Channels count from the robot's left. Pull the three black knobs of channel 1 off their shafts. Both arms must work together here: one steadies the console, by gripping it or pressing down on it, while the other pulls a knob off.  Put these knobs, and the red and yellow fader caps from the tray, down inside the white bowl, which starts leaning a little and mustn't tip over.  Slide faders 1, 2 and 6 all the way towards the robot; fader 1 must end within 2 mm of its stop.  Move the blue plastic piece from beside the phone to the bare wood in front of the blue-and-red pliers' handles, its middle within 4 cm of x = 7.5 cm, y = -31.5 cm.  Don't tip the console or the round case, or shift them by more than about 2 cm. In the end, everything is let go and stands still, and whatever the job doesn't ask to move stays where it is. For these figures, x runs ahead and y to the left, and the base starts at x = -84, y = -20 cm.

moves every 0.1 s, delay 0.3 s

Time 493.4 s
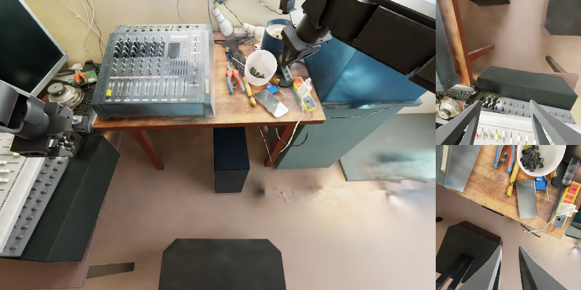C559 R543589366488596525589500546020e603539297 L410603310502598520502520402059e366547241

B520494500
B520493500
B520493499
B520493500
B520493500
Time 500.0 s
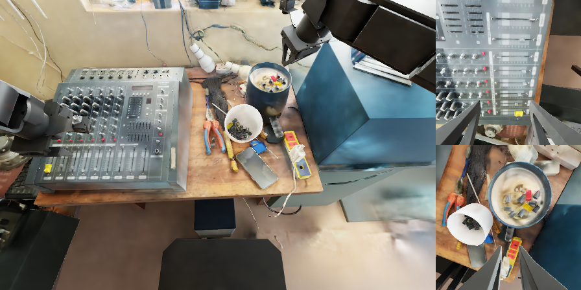C560 R548583369488596525589500545020e608533300 L414597313502598520501520402053e371542245

L509526519500499500475
L509524517500498500488
L509520513500499500505e510512513
L505514509500499500505e506506510
L501512507499499501496
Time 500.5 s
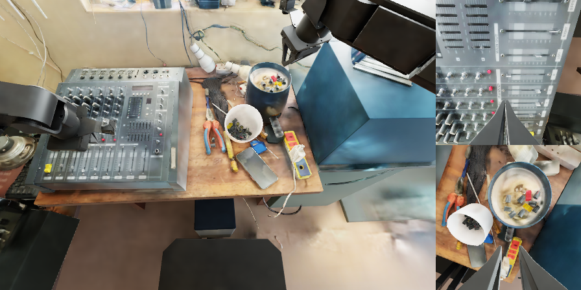C560 R548583369488596525589500545020e608533300 L420608321501598520501520402001e377552251

L501513506
L503513505
L501511504
L501511503
L502509502
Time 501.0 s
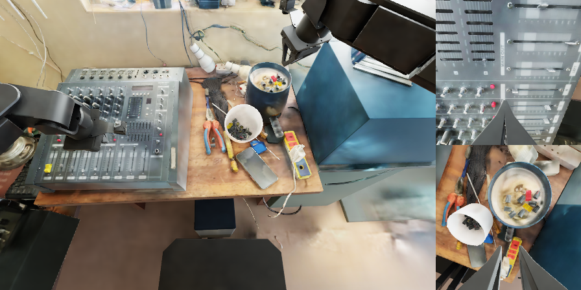C560 R548583369488596525589500545020e608533300 L422614324502598520502520402000e380556255

L502510501
L501512501
L501511500
L501509499
L500507498
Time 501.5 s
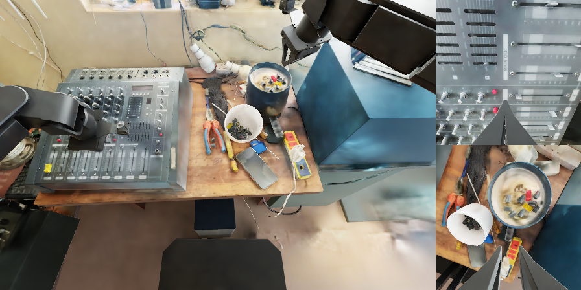C560 R548583369488596525589500545020e608533300 L422617325502598521502521402000e381558255

L500507498
L500507498
L500507498
L501506498
L500504499
L500502499
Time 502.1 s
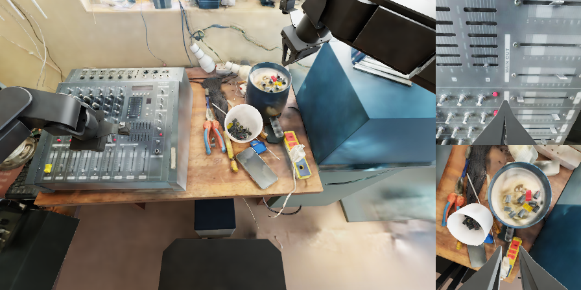C560 R548583369488596525589500545020e608533300 L422618326501598521502521402000e381558256

hold
hold
hold
hold
L501501498
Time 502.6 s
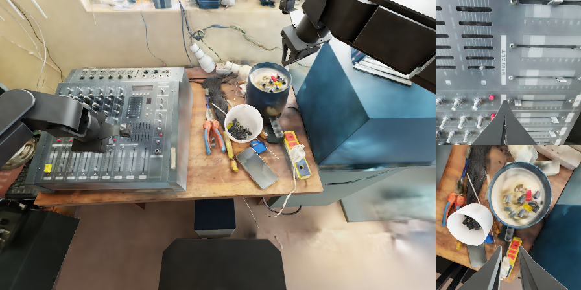C560 R548583369488596525589500545020e608533300 L423619325501598520502520402000e382559255

L501503495
L501504490
L501502487
L501501482
L500502478
L498503476
L498503477
L498503477
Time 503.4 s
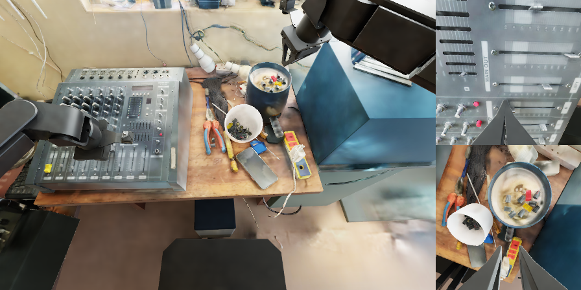C560 R548583369488596525589500545020e608533300 L424622320502598520503520402000e381560252

L498503476
L498502480
L497501485
L497500490
L497500491
